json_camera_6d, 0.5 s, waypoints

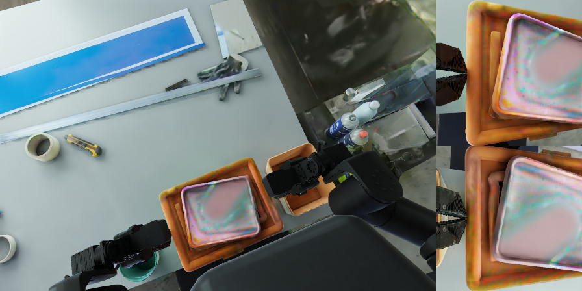R 151 127 803, -32 38 87, -38 -89 25, 1. L -139 242 769, 38 10 92, 39 89 -25, 2. Camera 986, 0 -28 -96
{"right": {"position": [0.151, 0.127, 0.803], "rotation": [-0.868, 0.249, -0.430, -0.381, -0.889, 0.254], "gripper": 0.001}, "left": {"position": [-0.139, 0.242, 0.769], "rotation": [0.840, -0.452, -0.301, 0.386, 0.887, -0.253], "gripper": 0.002}}

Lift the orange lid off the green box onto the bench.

{"right": {"position": [0.143, 0.130, 0.802], "rotation": [-0.864, 0.250, -0.437, -0.385, -0.888, 0.254], "gripper": 0.001}, "left": {"position": [-0.131, 0.239, 0.770], "rotation": [0.837, -0.450, -0.310, 0.383, 0.888, -0.255], "gripper": 0.001}}
